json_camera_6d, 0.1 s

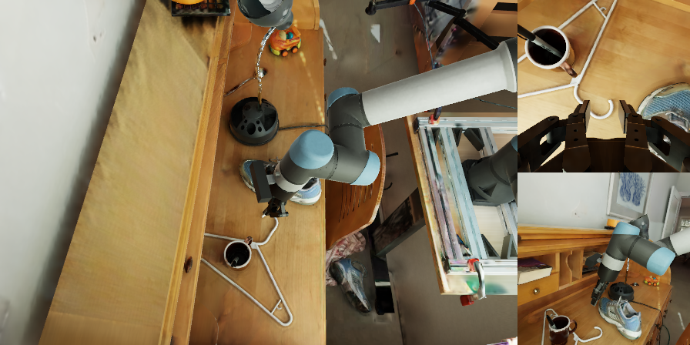R 21 81 948, -30 45 84, -22 -89 40, 34. Camera 1049, 1 -44 -90
{"arm": {"position": [0.021, 0.081, 0.948], "rotation": [-0.926, 0.068, -0.371, -0.224, -0.890, 0.397], "gripper": 0.034}}

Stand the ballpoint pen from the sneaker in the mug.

{"arm": {"position": [0.105, 0.004, 0.993], "rotation": [-0.988, -0.146, -0.045, 0.094, -0.814, 0.573], "gripper": 0.034}}
